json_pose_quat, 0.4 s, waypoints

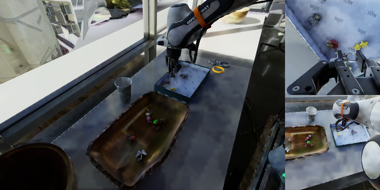R 606 -61 90, 3 -3 -100, -90 43 -4, 29. Camera 203 568 574, 54 -53 -66, -72 -69 -4
{"arm": {"position": [0.606, -0.061, 0.090], "rotation": [0.002, -0.532, 0.847, -0.021], "gripper": 0.029}}

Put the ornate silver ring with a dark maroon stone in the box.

{"arm": {"position": [0.645, -0.160, 0.075], "rotation": [-0.001, -0.457, 0.890, 0.001], "gripper": 0.000}}
